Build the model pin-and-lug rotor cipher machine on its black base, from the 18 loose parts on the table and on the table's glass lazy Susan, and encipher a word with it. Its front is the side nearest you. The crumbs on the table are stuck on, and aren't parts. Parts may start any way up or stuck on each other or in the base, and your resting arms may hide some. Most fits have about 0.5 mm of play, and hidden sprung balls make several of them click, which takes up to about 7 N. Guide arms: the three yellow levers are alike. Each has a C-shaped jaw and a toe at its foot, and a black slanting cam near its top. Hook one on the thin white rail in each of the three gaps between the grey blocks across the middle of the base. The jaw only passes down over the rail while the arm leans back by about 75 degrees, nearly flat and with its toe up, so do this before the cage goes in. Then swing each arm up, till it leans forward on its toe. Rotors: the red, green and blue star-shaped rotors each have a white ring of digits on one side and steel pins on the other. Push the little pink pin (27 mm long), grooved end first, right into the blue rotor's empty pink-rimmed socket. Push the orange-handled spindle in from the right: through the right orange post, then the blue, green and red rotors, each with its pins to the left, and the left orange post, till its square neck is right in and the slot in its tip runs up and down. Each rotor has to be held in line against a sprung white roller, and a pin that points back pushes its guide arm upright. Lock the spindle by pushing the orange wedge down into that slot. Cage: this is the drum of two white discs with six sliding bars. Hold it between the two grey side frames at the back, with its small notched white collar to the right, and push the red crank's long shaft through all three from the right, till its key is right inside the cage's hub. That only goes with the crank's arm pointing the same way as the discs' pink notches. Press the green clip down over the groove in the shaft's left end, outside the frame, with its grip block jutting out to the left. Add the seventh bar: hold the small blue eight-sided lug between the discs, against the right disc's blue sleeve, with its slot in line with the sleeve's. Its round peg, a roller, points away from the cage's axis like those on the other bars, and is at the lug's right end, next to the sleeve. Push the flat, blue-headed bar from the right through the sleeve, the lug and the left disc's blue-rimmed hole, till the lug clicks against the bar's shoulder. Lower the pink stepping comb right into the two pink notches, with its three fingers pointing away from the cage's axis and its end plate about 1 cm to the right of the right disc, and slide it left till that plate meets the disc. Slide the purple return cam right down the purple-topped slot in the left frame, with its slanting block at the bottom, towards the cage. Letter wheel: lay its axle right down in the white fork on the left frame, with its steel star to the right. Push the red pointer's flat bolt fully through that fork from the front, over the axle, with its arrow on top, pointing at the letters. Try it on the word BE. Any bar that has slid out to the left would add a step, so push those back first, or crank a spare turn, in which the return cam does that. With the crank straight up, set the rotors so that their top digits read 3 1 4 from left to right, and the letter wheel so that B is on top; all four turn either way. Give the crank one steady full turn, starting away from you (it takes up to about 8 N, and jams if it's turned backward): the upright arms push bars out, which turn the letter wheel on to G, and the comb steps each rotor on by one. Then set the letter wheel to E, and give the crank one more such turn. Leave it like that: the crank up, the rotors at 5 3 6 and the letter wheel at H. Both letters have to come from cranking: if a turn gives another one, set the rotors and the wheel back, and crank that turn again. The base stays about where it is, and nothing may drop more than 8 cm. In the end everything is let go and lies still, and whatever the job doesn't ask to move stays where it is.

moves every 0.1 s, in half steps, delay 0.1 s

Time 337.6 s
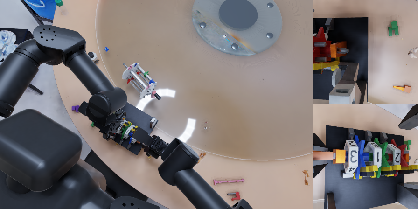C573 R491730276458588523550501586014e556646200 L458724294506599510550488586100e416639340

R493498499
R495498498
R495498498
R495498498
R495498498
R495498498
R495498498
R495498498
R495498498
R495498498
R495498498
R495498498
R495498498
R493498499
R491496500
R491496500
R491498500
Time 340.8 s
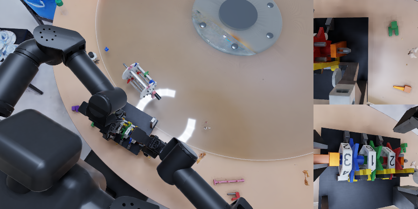C573 R489728275456587522549503587027e556645200 L458724294506599510550488586100e416639340

R529466494
R529466496
R524480499
R518496504
R516502510
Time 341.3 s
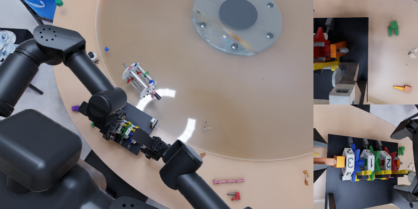C573 R491722273456587521548503587028e556641197 L458724294506599510550488586100e416639340

R516502510
R516502510
R516502510
R513500507
R507500505
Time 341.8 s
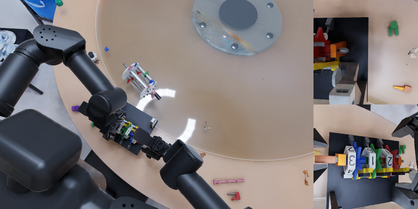C573 R492723274457588522549502587028e556641197 L458724294506599510550488586100e416639340

R505500502
hold
hold
hold
hold
R521480493496508505500 L499488498500500500460
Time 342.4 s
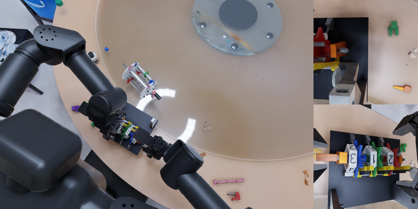C573 R493723274458588522549502587028e556640196 L458724294506599510550488586100e416638340

R541460488490516507500 L499474498500500500460
R537470494493512504500 L500478500500500500460
R541474497492514506500 L500480500500500500472
R553472489488522511500 L498474496500500500485
R550478497492518506500 L501478497500502500493
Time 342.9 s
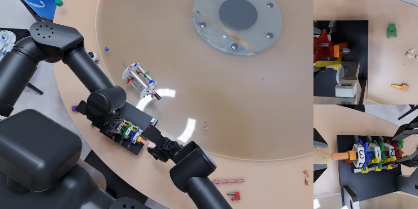C573 R503715271454587520561513578028e555633190 L458719294506599511549488586047e417635341

R546480494492516506500 L497478495
R555474489488520511500 L495472496
R562476493490520507500 L497472495
R558478495492518506500 L497456508
R558476490488518508500 L492438515500502500500
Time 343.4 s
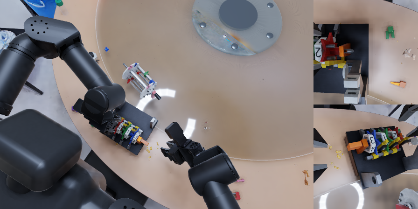C573 R517709268451585520572526565028e553626183 L457710294505599510550489586045e415627342

R565476491488518508500 L493428522499502498500
R568478492488520508500 L488436533497504499500
R567478490488520508500 L482446548498506501500
R567478490488520508500 L481452550498504501500
R565480491489520510500 L479474556496504502500
